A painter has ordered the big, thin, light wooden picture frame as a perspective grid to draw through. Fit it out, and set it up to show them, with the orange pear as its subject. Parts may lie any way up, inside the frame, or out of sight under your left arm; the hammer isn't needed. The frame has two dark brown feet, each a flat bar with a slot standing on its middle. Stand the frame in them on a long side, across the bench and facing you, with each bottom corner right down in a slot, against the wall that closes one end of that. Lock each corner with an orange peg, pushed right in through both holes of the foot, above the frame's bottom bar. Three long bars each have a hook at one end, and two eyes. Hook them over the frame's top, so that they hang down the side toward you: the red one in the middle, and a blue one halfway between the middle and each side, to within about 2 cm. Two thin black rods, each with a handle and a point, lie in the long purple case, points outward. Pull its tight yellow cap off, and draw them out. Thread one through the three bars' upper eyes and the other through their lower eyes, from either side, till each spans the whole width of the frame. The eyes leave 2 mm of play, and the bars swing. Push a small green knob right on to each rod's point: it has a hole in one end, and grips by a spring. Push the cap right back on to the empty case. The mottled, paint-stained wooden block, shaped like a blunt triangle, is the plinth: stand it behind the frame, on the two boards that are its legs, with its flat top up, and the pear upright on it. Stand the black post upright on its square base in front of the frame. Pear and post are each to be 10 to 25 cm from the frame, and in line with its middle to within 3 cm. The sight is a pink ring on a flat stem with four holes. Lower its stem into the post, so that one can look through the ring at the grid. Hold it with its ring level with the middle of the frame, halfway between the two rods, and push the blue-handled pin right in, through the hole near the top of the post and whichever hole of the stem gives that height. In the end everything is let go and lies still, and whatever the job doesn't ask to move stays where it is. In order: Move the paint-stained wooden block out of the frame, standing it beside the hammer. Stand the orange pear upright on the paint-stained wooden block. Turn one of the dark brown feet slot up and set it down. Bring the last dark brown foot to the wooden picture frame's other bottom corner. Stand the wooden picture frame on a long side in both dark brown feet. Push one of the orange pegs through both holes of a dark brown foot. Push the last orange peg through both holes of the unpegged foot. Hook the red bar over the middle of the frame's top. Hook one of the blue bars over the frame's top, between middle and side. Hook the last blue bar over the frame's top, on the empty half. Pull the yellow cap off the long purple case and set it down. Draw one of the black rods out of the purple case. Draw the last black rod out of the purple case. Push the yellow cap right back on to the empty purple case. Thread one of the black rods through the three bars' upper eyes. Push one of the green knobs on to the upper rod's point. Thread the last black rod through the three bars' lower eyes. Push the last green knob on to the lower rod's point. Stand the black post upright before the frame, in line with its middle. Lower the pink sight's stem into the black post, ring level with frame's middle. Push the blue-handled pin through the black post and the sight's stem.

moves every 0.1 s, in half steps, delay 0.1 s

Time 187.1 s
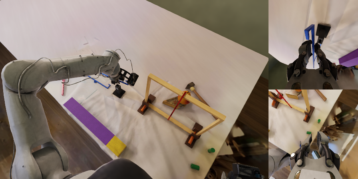C560 R590668256513571569598501481017e577636135 L476688372509597522457524413007e410598319

L541472375493512504493
L545480375492512506493
L553494377492514506493
L559502379492514506493e548478497
L564518385492514506493
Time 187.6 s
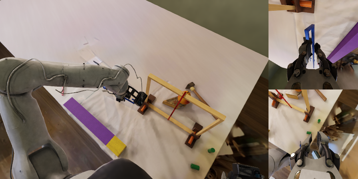C560 R590668256513571569598501481017e577636135 L487685344507599514449516415007e414590316

L570528391491514505493
L566538402491512505493
L565540412491512505493
L560542421492510506493
L558542429494510505493
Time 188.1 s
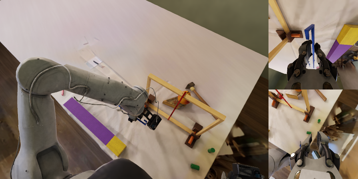C560 R590668256513571569598501481017e577636135 L503693319503600506441506420007e433589316

L551544437495508503493
L545544443495506503493e563532503
L535546455495506503493e552534504
L530548462494504501493
L517546480
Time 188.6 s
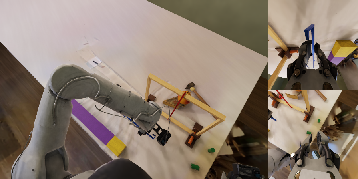C560 R590668256513571569598501481017e577636135 L513705305500600500436500423007e450595316

L509546491
L504540498
L500534500
L501522502
L500516500
